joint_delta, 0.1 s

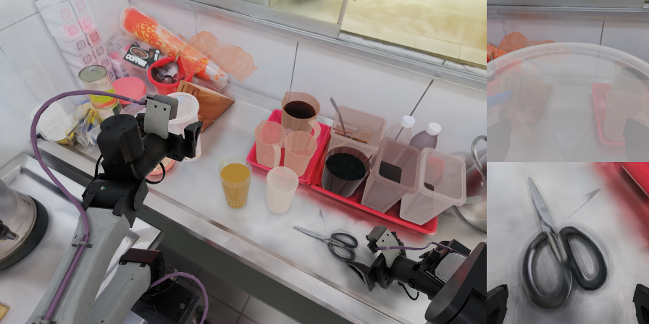R joints -17 112 52 -28 -56 -90, 325 -186 33, 26 79 -56, 95 -30 3, 89. L joints 22 38 36 -8 17 3, 286 295 308, 98 9 -18, 9 -100 1, 79. Camera -60 -49 767, 54 29 -79, 48 -88 0

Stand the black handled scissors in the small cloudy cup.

R510526508516494510501 L562530476553519504498
